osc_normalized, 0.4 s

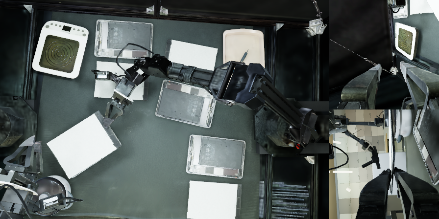R 8 126 104, -82 57 -7, 5 -4 -100, 3. L -36 268 256, 89 -20 -42, -41 9 -91, 28. Camera 6 -12 840, 7 -6 -100, 0 -100 6

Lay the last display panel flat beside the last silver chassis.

[-0.018, 0.027, -0.044, 0.000, -0.006, 0.005, 1.00, 0.000, 0.000, 0.000, 0.000, 0.000, 0.000, 0.06]
